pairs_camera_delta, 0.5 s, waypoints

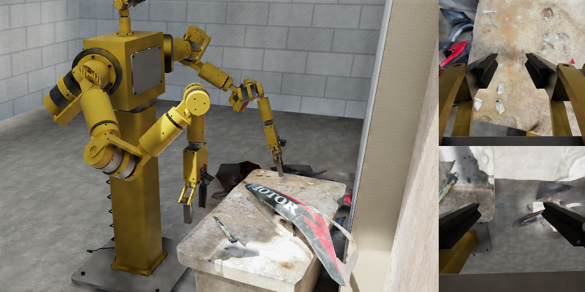R -71 210 1472, -2 94 35, -36 32 -87, 91. L 271 111 2158, 27 92 28, -17 34 -93, 45. Camera 886, 0 -94 -34

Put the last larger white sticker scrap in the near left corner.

R: rotation rx=-0.1 ry=+0.0 rz=+0.0 | L: position x=+100 y=+15 z=-36 rotation rx=-0.3 ry=+0.4 rz=-0.9 grip=+1
